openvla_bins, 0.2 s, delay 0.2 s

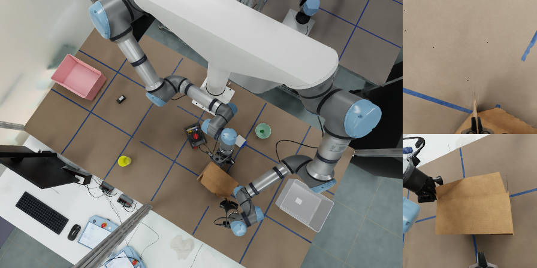R 146 181 1078, 3 57 82, -73 -55 41, 0. L 181 477 1224, -7 -11 99, -99 -11 -8, 3. Camera 1362, 0 -12 -99

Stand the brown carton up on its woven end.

128 128 128 128 128 128 1 142 109 117 98 104 131 0
